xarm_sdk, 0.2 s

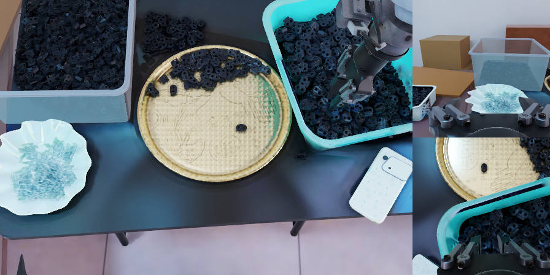R 523 -409 112, 6 22 -97, 94 -34 -2, 27. L 416 194 144, 95 -18 -25, -18 -98 2, 90. Camera 165 -58 915, 40 -13 -90, -31 -95 0
right.set_servo_cartesian([522.8, -409.5, 111.7, -178.7, -12.9, 69.5])
right.set_gripper_position(253)
left.set_servo_cartesian([416.4, 194.4, 144.2, 175.5, -75.2, -6.3])
left.set_gripper_position(850)

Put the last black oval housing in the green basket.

right.set_servo_cartesian([532.4, -382.8, 141.9, -178.8, -12.5, 69.8])
right.set_gripper_position(252)
